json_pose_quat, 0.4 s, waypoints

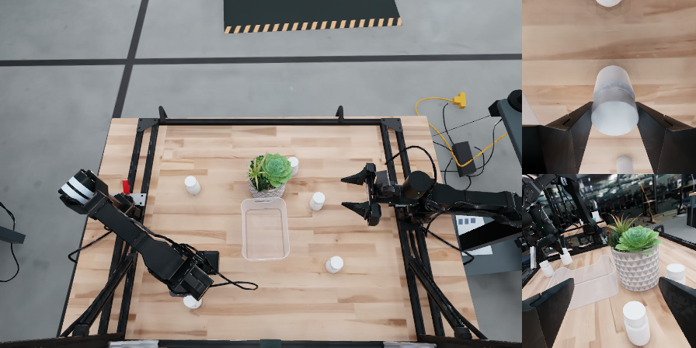R 25 -219 171, 10 99 -10, 97 -12 -23, 80. L -159 229 99, 19 0 -98, 2 100 0, 37. Camera -317 17 1045, 42 1 -91, 0 -100 -1
{"right": {"position": [0.025, -0.219, 0.171], "rotation": [0.504, -0.604, -0.431, -0.441], "gripper": 0.080}, "left": {"position": [-0.159, 0.229, 0.099], "rotation": [0.096, 0.012, 0.995, 0.000], "gripper": 0.037}}

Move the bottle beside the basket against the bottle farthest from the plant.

{"right": {"rotation": [0.504, -0.604, -0.431, -0.442]}, "left": {"position": [-0.205, 0.227, 0.085], "rotation": [0.091, 0.006, 0.996, 0.000], "gripper": 0.026}}
